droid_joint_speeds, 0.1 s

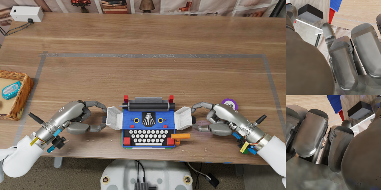R joints -79 -46 -1 -97 -3 32 18, 419 -161 97, -1 77 -64, -100 0 0, 41, tips -65 -139 231, -63 -191 233, -30 -138 134, -6 -138 134, 8 -149 123. L joints 12 81 100 -103 -4 -31 36, 418 158 101, 1 -76 -65, 100 1 0, 41, tips -68 140 222, -68 194 223, -35 150 122, -17 156 123, 5 158 114. Camera 182 13 778, 44 1 -90, 1 -100 -1

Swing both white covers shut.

[0.01, 0.00, 0.00, 0.03, 0.02, 0.02, 0.01, 0.69, 0.015, -0.025, -0.006, 0.012, 0.034, -0.006, 0.000, 0.000, 0.000, 0.000, 0.000, 0.000, 0.000, 0.000, 0.000, 0.00, 0.00, -0.01, 0.04, 0.00, -0.05, 0.01, 0.69, 0.016, 0.027, -0.007, 0.015, -0.034, -0.006, 0.000, 0.000, 0.000, 0.000, 0.000, 0.000, 0.000, 0.000, 0.000]
